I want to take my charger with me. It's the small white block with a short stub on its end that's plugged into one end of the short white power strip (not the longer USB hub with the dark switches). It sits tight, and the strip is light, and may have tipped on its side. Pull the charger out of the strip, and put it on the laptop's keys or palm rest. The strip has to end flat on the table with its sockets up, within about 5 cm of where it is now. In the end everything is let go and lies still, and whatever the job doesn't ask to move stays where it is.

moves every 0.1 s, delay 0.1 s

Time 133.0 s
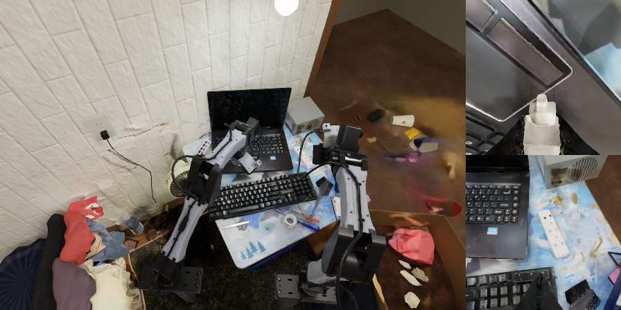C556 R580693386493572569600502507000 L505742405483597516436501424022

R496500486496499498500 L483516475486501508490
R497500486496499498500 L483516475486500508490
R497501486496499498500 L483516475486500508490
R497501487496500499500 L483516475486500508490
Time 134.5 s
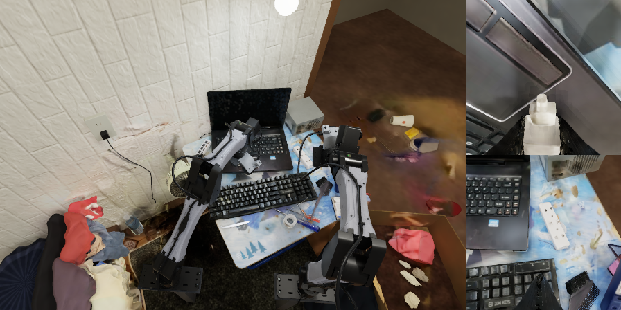C556 R579693383494574567600502507000 L505742405483597516435501424022

R499501496 L483516475486500508490
R499500496 L483513475486500508523
R499501496 L484510475487500508523
R499501496 L484507475487500507520
R499501496 L490505482490500504500
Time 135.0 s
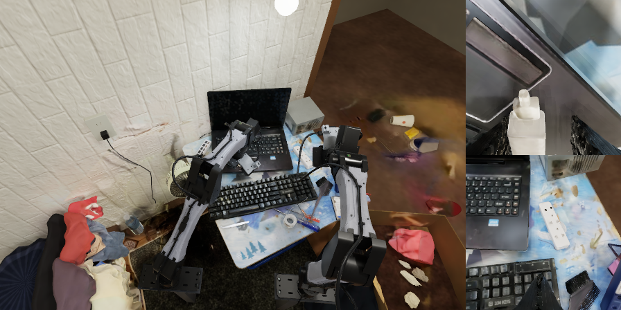C556 R579693383494574567600502507000 L503742403480597513435497424043

R499500496 L491501483490500504500
R499500496 L491497483490500504500
R499500497 L491485484491499503500
R499499497 L492473485494498501500
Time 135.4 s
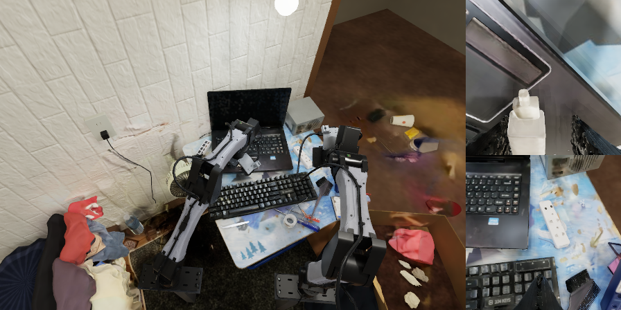C556 R579693383494575566600501507000 L503742403479597512435495424043

R499499498 L492454486499496495500
R499499498 L490440487504493489500
R499499498 L488428486509490484500
R499499498 L491418489516488478500
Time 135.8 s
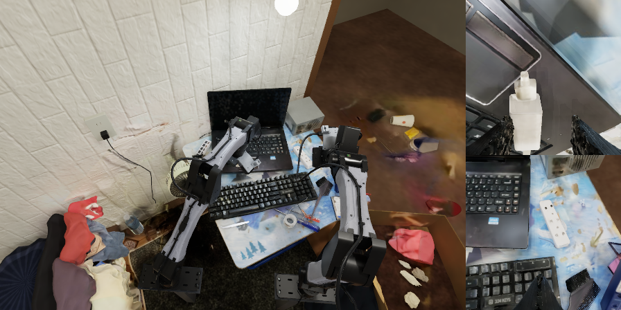C556 R579693383494575566600501507000 L502733400482597513437498423043

R500499498 L492429494516489479500
R500499498 L495447497513491482500
R500498499 L500471500507493487500
L501486498503495491500
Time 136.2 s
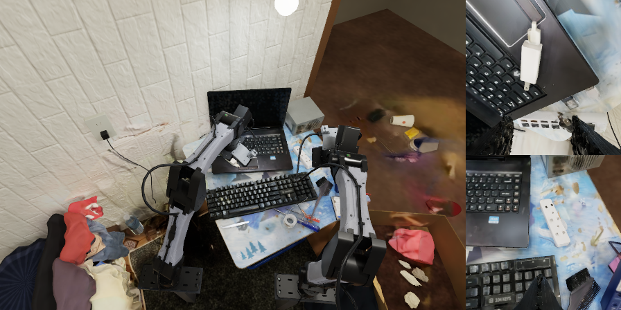C556 R579693383494576565600501507000 L500717399494596526444518420043

L500488497501496493500
L498487495500497494500
L498484495500497494500
L497484495500497494500
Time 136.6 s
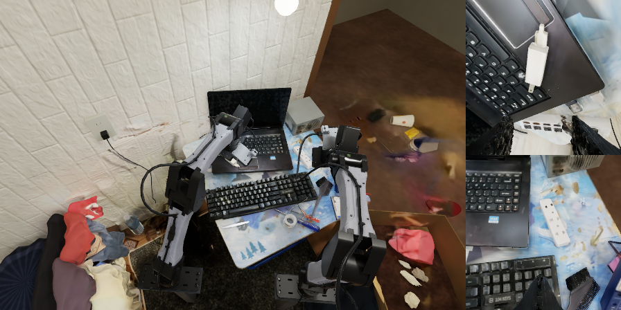C556 R579693383494576565600501507000 L500718400495596527445520419043

L497484495500497495500
L497484495500497495500
L497484495500497495500
L497484495500497495500
L497484495500497495500
L497484495500497495500
L497484495501498496500
